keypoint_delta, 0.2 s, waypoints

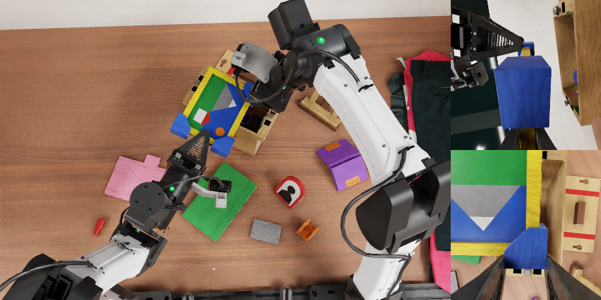R 67 682 381, -38 91 19, 44 0 90, 35. L -42 691 290, 48 -1 88, -17 98 10, 12. Camera 896, 0 93 36, 100 0 0

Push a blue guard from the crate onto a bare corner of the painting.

R481490493506495526473496463 L507497498514484492509507493
